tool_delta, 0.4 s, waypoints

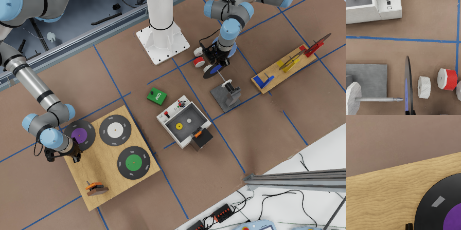R -486 1311 148, 1 100 -3, -30 3 95, 0. L 238 1226 613, 1 100 -2, -53 2 85, 4. Camera 1445, 0 97 26, 100 0 0

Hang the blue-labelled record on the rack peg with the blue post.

R500500500500500500501 L387504467500500502497
